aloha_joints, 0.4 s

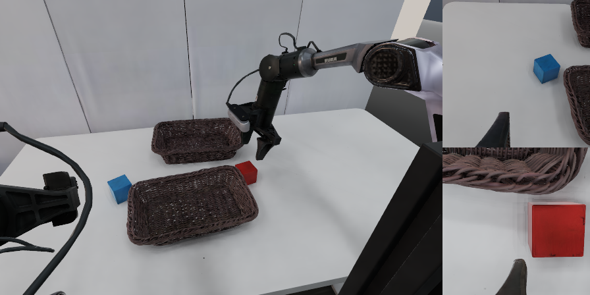R joints 24 122 -97 9 64 -82, 394 -94 114, -2 19 -98, 98 21 2, 73. L joints 4 1 -29 -3 61 1, 116 303 296, 88 2 -48, 4 -100 2, 99. Camera -146 114 517, 80 -18 -58, -21 -98 0
[0.069, 0.014, -0.502, -0.055, 1.058, 0.017, 1.00, 0.417, 2.135, -1.699, 0.153, 1.121, -1.428, 0.74]

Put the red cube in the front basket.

[0.069, 0.014, -0.502, -0.055, 1.058, 0.017, 1.00, 0.433, 2.205, -1.706, 0.141, 1.089, -1.409, 0.73]
